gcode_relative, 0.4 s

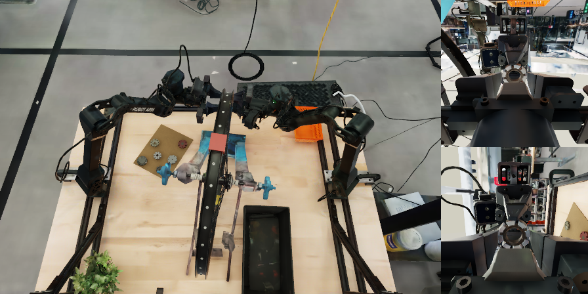R 268 -32 214, 14 99 1, 1 1 -100, 39. L 270 -21 215, -13 -99 0, 99 -13 0, 39. Camera -290 -5 1033, 42 0 -91, 0 -100 1

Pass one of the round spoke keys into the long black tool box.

T1 G91 G1 X-10.1 Y-36.2 Z-3.6 A-1.9 B-0.5 C0.6 S0.0
T2 G91 G1 X-9.7 Y36.2 Z9.6 A0.1 B0.1 C0.2 S57.7
